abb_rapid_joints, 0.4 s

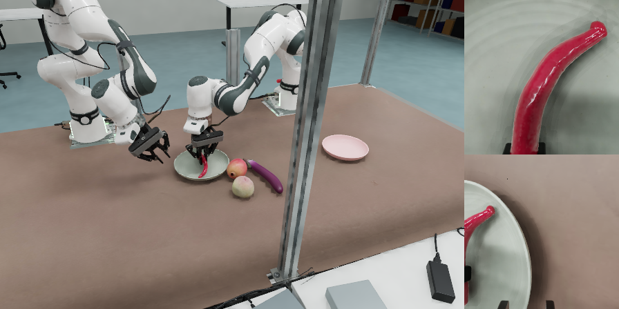R joints 18 10 7 -137 49 144 -27, 432 -243 100, -8 47 -88, 14 -87 -48, 30. L joints -32 56 -33 -79 30 124 -78, 392 -84 25, -1 0 -100, 9 -100 -1, 20. Camera 1473 -339 775, -79 28 -55, 33 94 0
T_ROB_R: MoveAbsJ [18.2,9.7,6.8,-137.1,49.3,144.5,-26.8], vmax, fine, tool0;
T_ROB_R: g_MoveTo 30.4;
T_ROB_L: MoveAbsJ [-32.2,55.6,-32.5,-78.9,30.2,124.3,-78.0], vmax, fine, tool0;
T_ROB_L: g_MoveTo 19.8;

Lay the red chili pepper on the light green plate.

T_ROB_R: g_MoveTo 29.9;
T_ROB_L: MoveAbsJ [-31.9,54.8,-32.7,-79.4,30.0,123.9,-77.8], vmax, fine, tool0;
T_ROB_L: g_MoveTo 43.6;
